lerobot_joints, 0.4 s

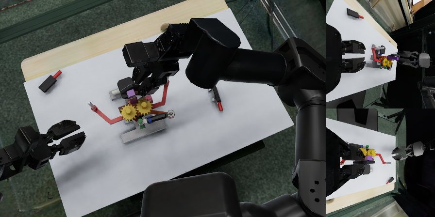R joints -71 -36 57 -117 -16 74 69, 446 -28 189, 3 50 -86, 100 -2 3, 12. L joints -58 85 -71 -119 55 14 -40, 402 186 133, 22 -78 -59, -97 -26 -1, 15. Camera 131 40 1046, 25 -12 -96, -39 -92 1
{"right_j1.pos": -70.9, "right_j2.pos": -36.4, "right_j3.pos": 56.9, "right_j4.pos": -117.4, "right_j5.pos": -16.1, "right_j6.pos": 73.9, "right_j7.pos": 69.4, "right_grip.pos": 15, "left_j1.pos": -57.5, "left_j2.pos": 85.0, "left_j3.pos": -70.5, "left_j4.pos": -118.9, "left_j5.pos": 55.0, "left_j6.pos": 13.6, "left_j7.pos": -40.2, "left_grip.pos": 18}

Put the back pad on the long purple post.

{"right_j1.pos": -55.0, "right_j2.pos": -40.6, "right_j3.pos": 43.2, "right_j4.pos": -117.9, "right_j5.pos": -21.0, "right_j6.pos": 60.9, "right_j7.pos": 64.4, "right_grip.pos": 0, "left_j1.pos": -57.5, "left_j2.pos": 85.0, "left_j3.pos": -70.5, "left_j4.pos": -118.9, "left_j5.pos": 55.0, "left_j6.pos": 13.6, "left_j7.pos": -40.2, "left_grip.pos": 19}
